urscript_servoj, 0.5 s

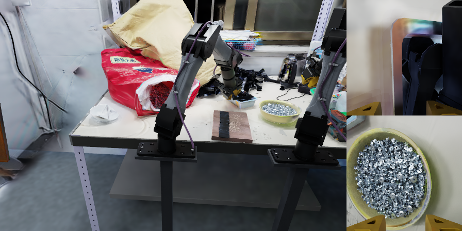R joints -31 106 92 -78 -29 -36, 328 -339 163, 23 42 -88, 13 -91 -40, 24. L joints -32 125 92 -28 2 -63, 440 -52 47, 38 -28 -88, 42 -80 43, 29. Camera -678 155 521, 88 7 -47, 8 -100 0
servoj([-0.5483, 1.8432, 1.5982, -1.3548, -0.4986, -0.6358]) # right
rq_move(188) # right
servoj([-0.5571, 2.1873, 1.6016, -0.4907, 0.0349, -1.0963]) # left
rq_move(176) # left

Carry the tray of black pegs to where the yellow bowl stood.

rq_move(187) # right
servoj([-0.5544, 2.1936, 1.5876, -0.4908, 0.0421, -1.0824]) # left
rq_move(174) # left
